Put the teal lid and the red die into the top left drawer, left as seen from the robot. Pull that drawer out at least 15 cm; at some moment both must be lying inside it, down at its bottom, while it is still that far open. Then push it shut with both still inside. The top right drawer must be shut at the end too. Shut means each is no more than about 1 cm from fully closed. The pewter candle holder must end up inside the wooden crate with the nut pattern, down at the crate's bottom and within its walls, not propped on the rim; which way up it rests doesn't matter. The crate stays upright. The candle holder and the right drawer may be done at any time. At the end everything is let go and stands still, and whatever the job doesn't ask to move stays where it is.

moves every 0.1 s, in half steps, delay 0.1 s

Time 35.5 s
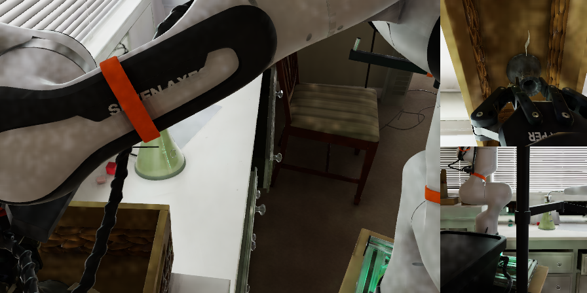C537 R434617336501600497488497401042e551534356

R503506522508502501490
R503506522508502501527
R503506522508502501527
R503506522508502501527
R503502518506504501519
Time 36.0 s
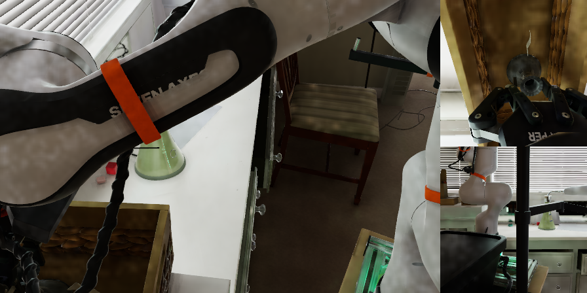C537 R434619337501600499488499401059e551534356

R502498512502504502509
R501494504
R502492502
R504492499
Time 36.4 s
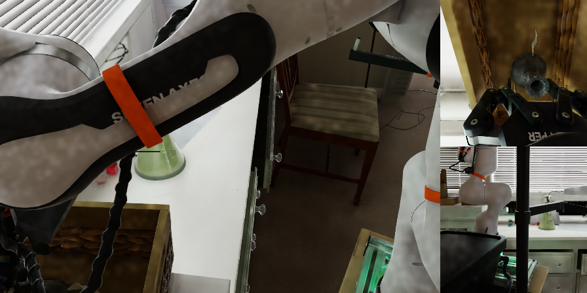C537 R434619339500600500486500401069e551534356

R504492499
R504492499
R504492499
R504492499
R504492499
R504492499
R504494499
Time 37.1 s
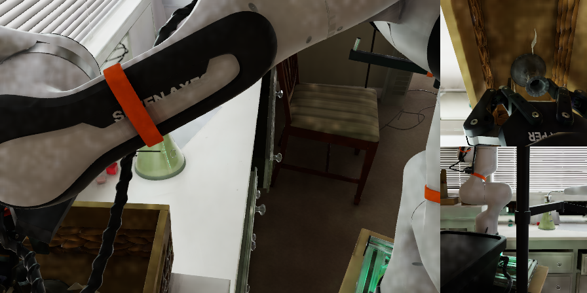C537 R434618339500600500486500401069e552534356

hold
hold
hold
hold
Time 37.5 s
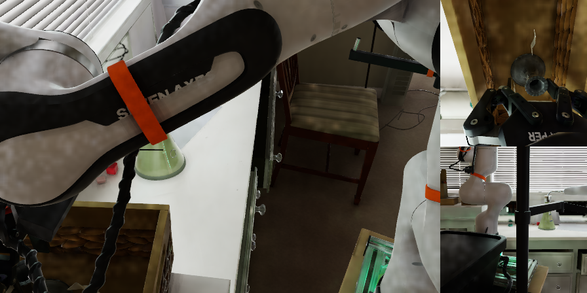C537 R434618339500600500486500401069e553534356

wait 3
R500454500
R502408502
R512368514
R520346525
R532384548496498499500
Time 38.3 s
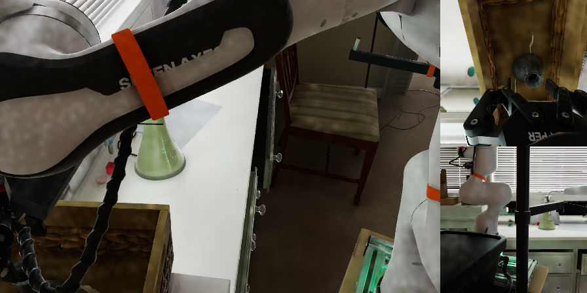C537 R435604341499600501485501401069e556533356

R540430565491496497500
R544472576487496496500
R535494559489496496500
R539504559490494498500
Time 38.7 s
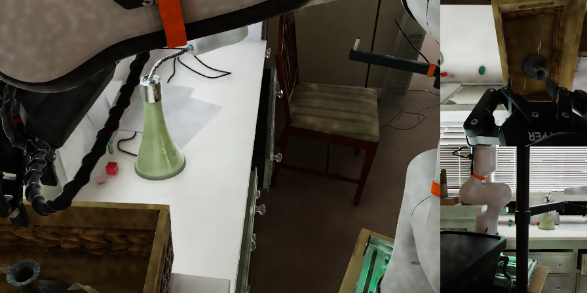C537 R440595352498600499484499401069e561531357

R545508558488494498500
R553506567488494500500
R542504552488494500500
R543504556488494502500
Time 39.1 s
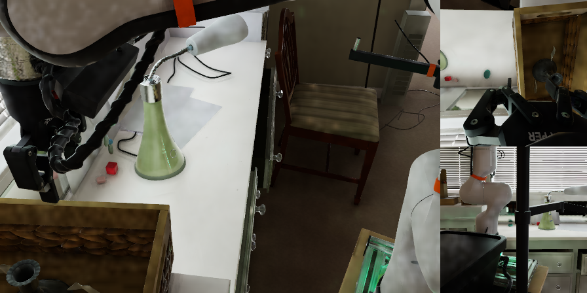C537 R446596362500600496484496401069e566530358

R543506558488494504500
R547508568488496504500
R536506553488496504500
R536510553489496506500
